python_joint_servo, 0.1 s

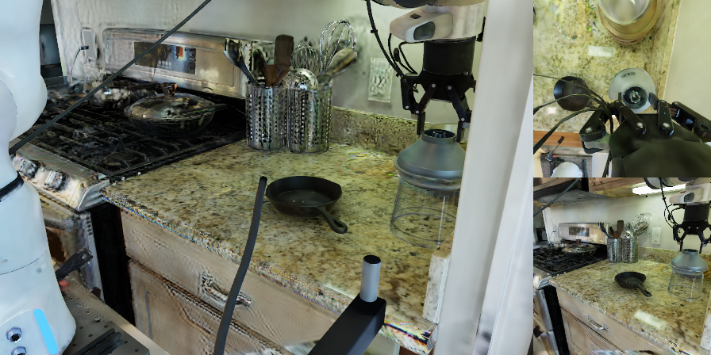R joints -45 20 18 -100 0 128 145, 608 -313 191, 18 3 -98, 11 -99 -1, 63. Camera -149 -602 415, 68 62 -38, 67 -74 0
arm.servo_j([-0.789, 0.350, 0.317, -1.749, 0.003, 2.231, 2.526])
arm.gripper.move(0.063)

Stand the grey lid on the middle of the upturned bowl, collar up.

arm.servo_j([-0.789, 0.363, 0.318, -1.742, 0.005, 2.248, 2.524])
arm.gripper.move(0.079)
